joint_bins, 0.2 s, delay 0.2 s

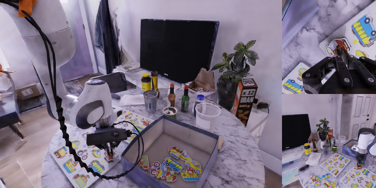R joints 1 26 2 -147 -8 174 -39, 425 34 37, -1 0 -100, -75 66 1, 11. Camera 147 -421 599, 66 58 -48, 64 -77 -6

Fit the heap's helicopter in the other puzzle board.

127 128 128 128 126 129 129 1
